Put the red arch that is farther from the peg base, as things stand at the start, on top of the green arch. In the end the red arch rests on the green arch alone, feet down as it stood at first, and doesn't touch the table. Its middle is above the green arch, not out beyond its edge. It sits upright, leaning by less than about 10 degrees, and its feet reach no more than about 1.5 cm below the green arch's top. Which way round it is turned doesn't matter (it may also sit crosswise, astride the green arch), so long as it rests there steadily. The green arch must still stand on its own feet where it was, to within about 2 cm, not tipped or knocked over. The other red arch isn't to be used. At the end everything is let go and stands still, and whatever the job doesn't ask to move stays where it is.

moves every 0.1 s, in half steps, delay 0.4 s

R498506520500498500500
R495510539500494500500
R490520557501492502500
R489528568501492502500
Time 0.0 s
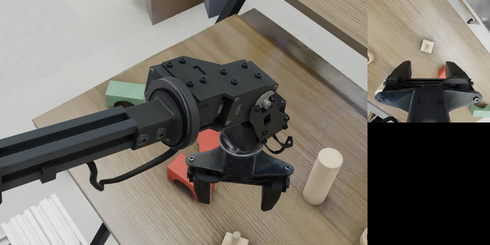C552 R512608310504600503401504512053

R490526557501494502500
R490530557501492502494
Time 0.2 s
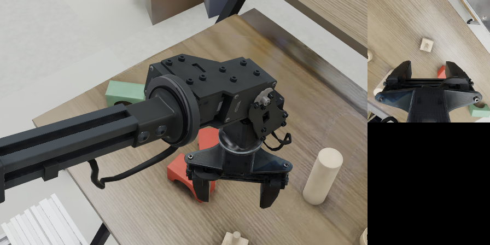C552 R511609313503600502400503509053

R491534561500494500494
R489538562501494502500
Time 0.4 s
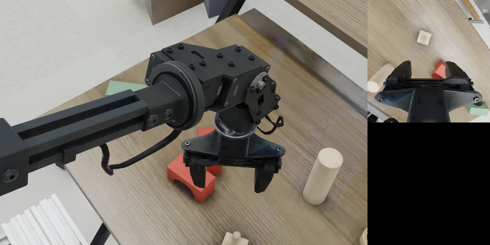C552 R511610318503600502400503508053

R489540562501494502500
R490538557501496502500
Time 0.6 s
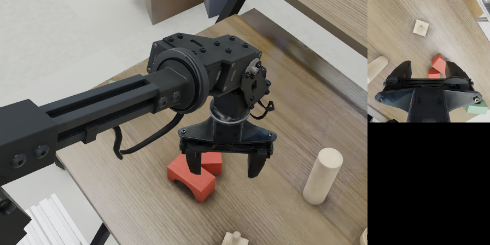C552 R510613323502600502400502505052

R490536551501494502500
R493526538
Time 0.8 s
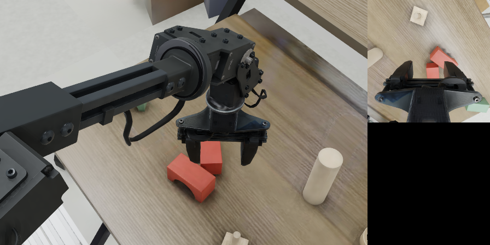C552 R509617331501600503400501501048

R496522528500498500500
R497520526500498500500
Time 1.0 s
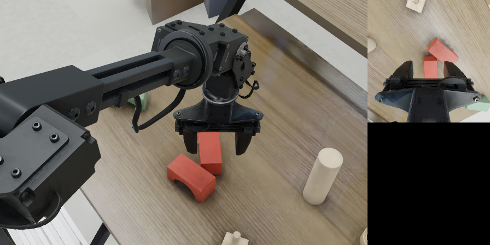C552 R508620335501600503400501500048

R497518524502498499500
R495516518502498501500
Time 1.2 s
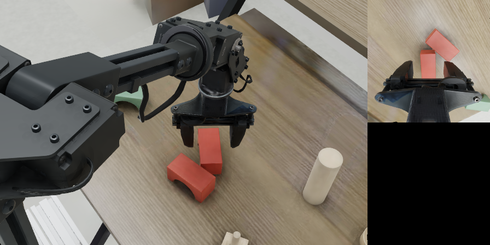C552 R507623340500600503400500497048

R496512516
R501508510
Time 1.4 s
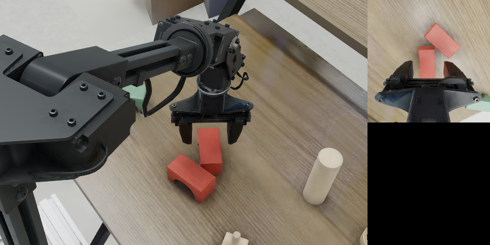C552 R507625343500600503400500496048

R501510504500498500500
R501512502
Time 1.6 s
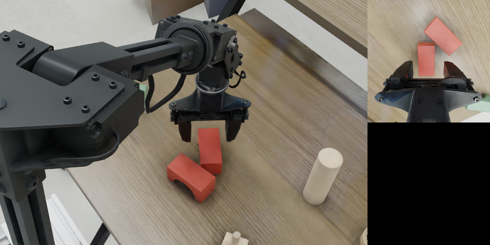C552 R506627345499600503400500495048

R501514502502498499500
R500514500
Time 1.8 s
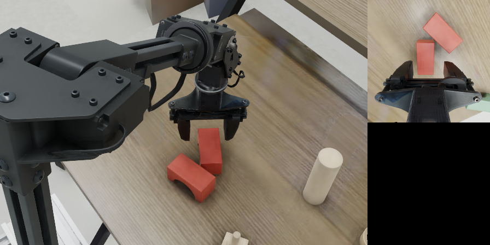C552 R506628346499600503400499494048

R499510498
R499504498
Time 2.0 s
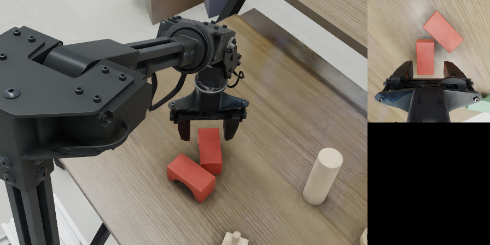C552 R506629346499600503400499494048

hold
hold
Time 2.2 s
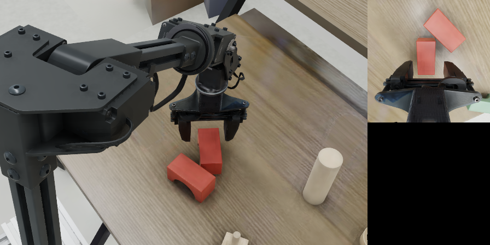C552 R506630347499600504400499494048

hold
R501514498
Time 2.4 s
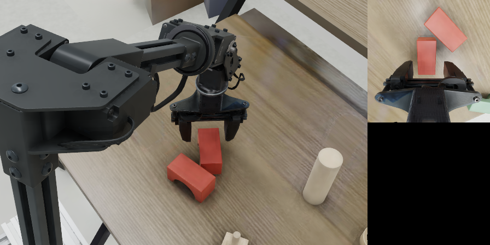C552 R506630347499600504400499494048

R504524499
R505524496500502500500
R503520497
R503518497
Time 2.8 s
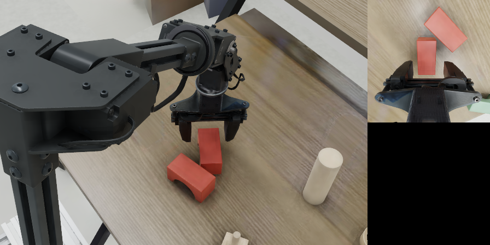C552 R506631347499600504400500494048

R501518498
R501518496
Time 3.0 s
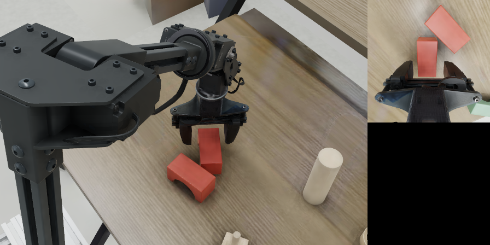C552 R507633347499600505400500493048

R501510498
R501510498
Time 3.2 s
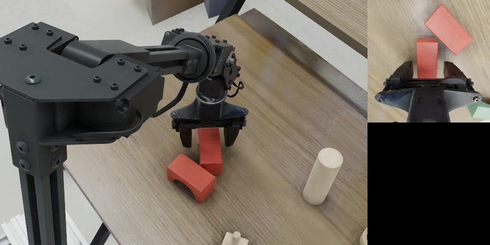C552 R507635347499600505400500493048

R501512498
R501510496498502501472
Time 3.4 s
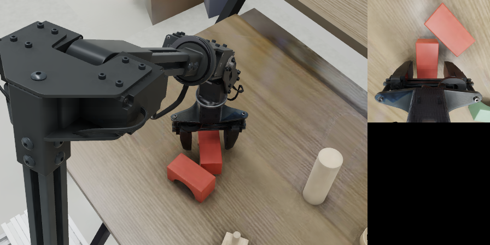C552 R507636347499600505400500493048

R501504496498502501472
R501500498500502500483
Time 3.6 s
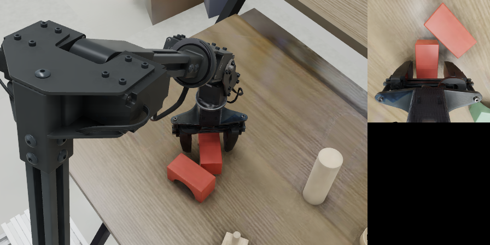C552 R507637347499600505400500493048

R501502498500502500490
R503502497500502500490
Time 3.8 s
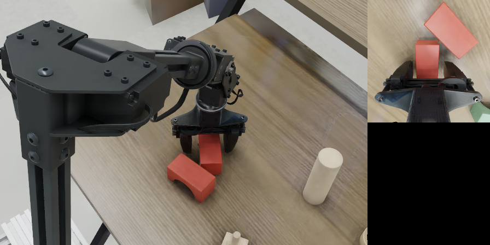C552 R507638347499600505400500494042

R501500498500502500490
hold
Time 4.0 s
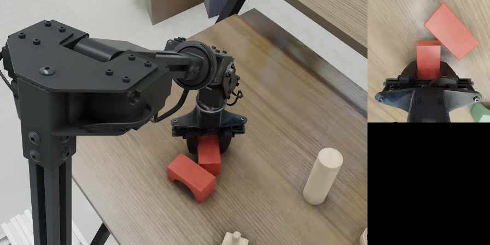C552 R507639347499600504400500494030

hold
hold
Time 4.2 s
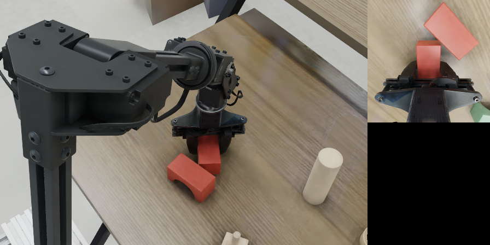C552 R507638347499600504400500494030

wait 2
R498490501500496500490
R499478502
R493464512500484500490
R491452526500470500490
R485450540501462498490
R478454546501458498490
R473462548502456499490
R469468551502456499490
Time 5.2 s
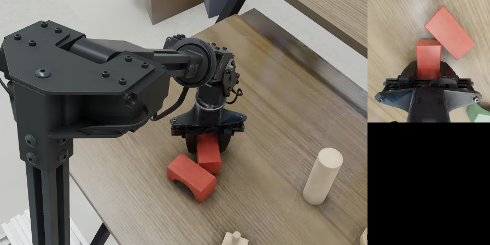C552 R506636348498600503401499488030

R467476550499458498490
R463482551499458498490
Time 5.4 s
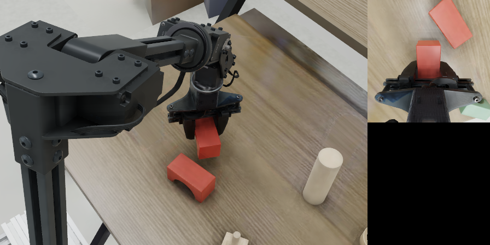C552 R504632352497600504403498475030

R460488548498456499490
R459488546498456499490
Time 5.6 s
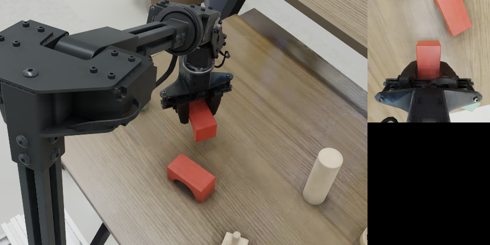C552 R501628357497600505408499461030

R456492540498456499490
R453494537499456498490
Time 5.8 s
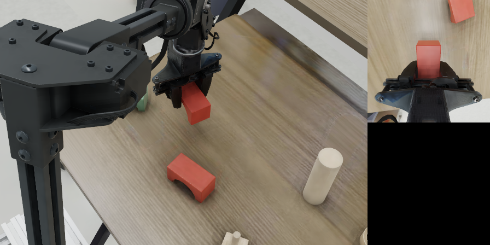C552 R498625362497600506414500449030

R448498528499456498490
R444502521498456499490
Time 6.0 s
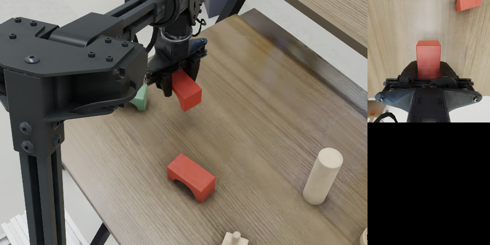C552 R494624366496600505422500437030

R445504510497458497490
R452504502499464496490
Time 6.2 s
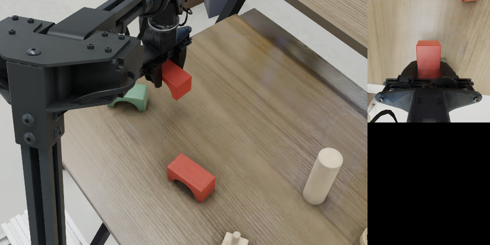C552 R489624370495600505432500426030

R461504497499470496490
R472506492497472497490
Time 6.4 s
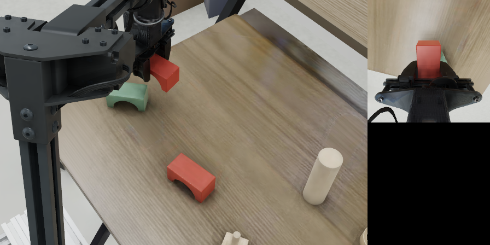C552 R484624373494600505444501417030

R479502492499472498490
R485500492501476498490
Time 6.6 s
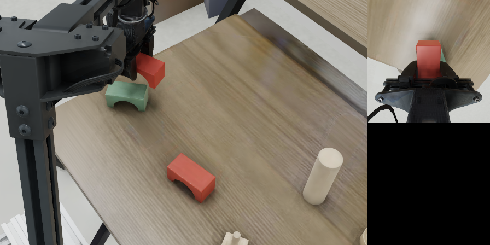C552 R478624373494600503455500411030

R488496495501482498490
R493498498501484498490
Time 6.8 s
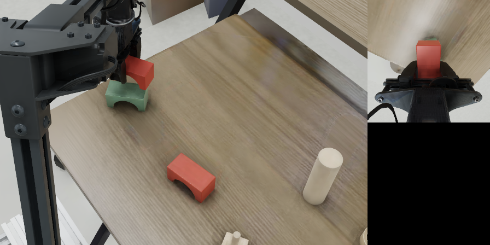C552 R474625373493600501463499407030

R498504501501484498490
R501508502501484498490
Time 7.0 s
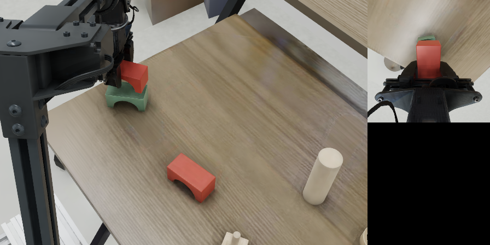C552 R472627371493600500472498404030

R502510501501486498490
R502506499501490498490
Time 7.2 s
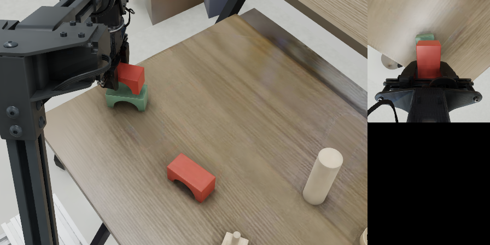C552 R471627371493600499477498403030

R502500499499494498490
hold
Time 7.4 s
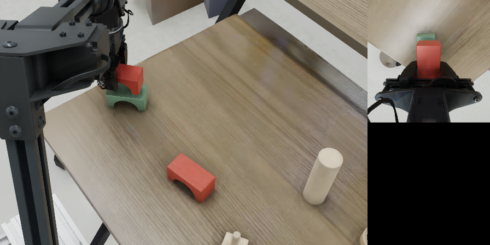C552 R471628371493600500481499402030

hold
hold
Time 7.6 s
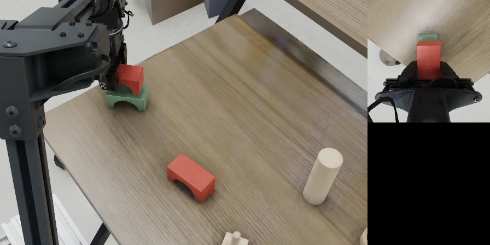C552 R470628371493600501485500401030

R505504503498498494490
R507508502500500492490
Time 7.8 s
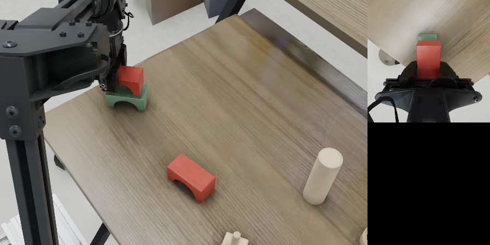C552 R470628371493600501485500401030

R505510503
R502510501
R503510503
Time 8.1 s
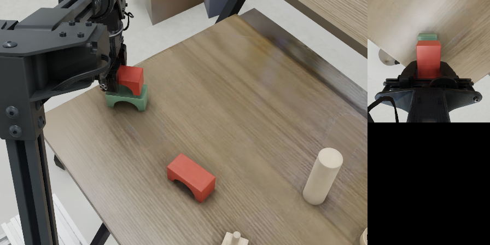C552 R471629371494600500486500401030

R501508502
R501504502
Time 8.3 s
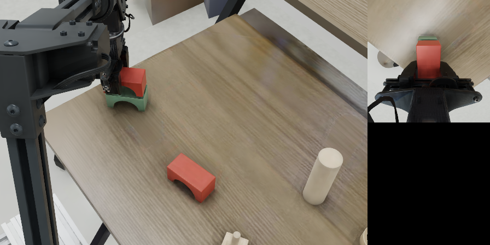C552 R471629371496600500487499401030

hold
hold
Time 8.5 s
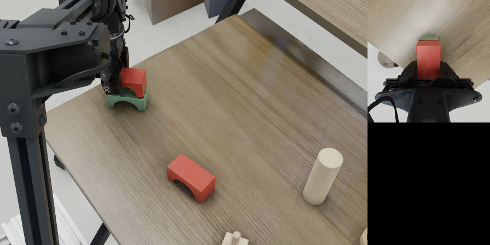C552 R471630371496600500488500401030

R500500500499500498525
R502500501499502498525
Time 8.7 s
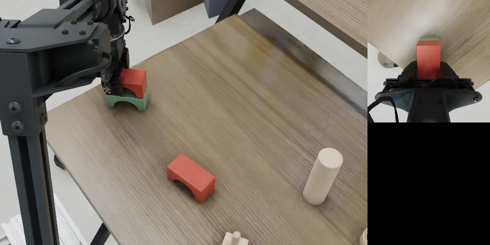C552 R471631371496600500488500401030

R501500502500502500518
hold
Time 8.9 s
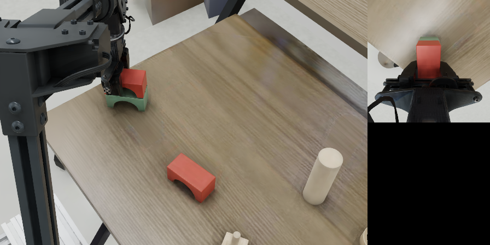C552 R471631371496600500488500401030

hold
hold
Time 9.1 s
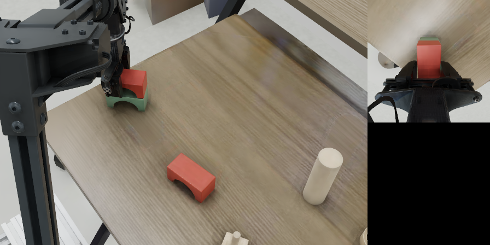C552 R472631371497600500487500401043

hold
R500478500
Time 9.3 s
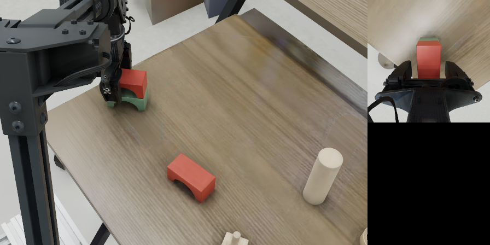C552 R472631371497600500487499401052

R499454498
R500426500
R499402504
R499432504
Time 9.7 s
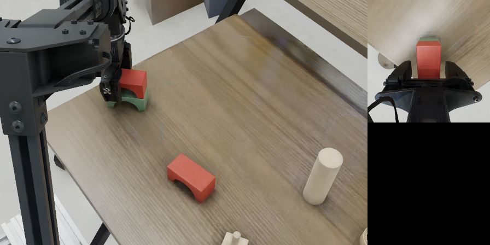C552 R472631371497600500487499401052

R499470502
R499492498
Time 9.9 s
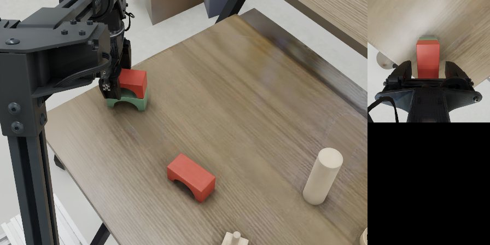C552 R472628371497600498487497401052

R499496498
R499494498
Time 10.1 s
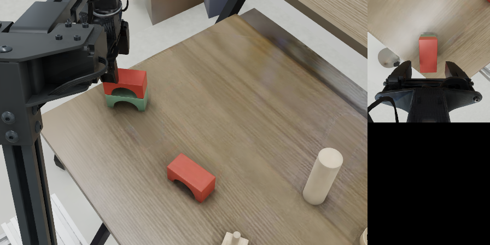C552 R472617372497600500487500401052

hold
hold
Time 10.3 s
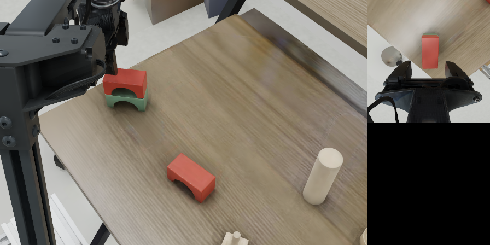C552 R472617372497600500487500401052

hold
hold
hold
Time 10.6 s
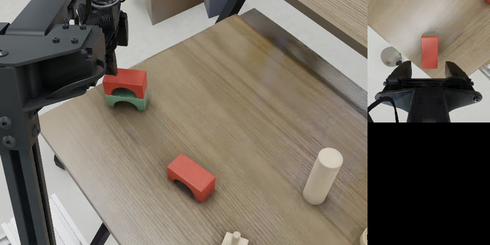C552 R472617372497600500487500401052

hold
hold
hold
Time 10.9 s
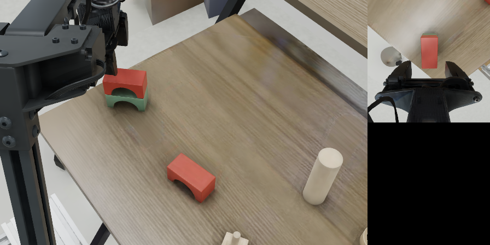C552 R472617371497600500487500401052

hold
hold
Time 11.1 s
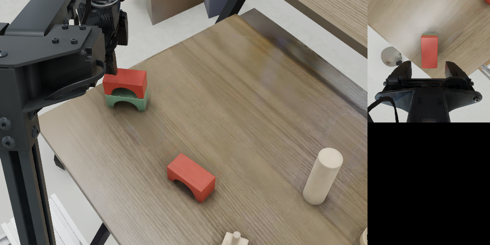C552 R472617371497600500487500401052

hold
hold
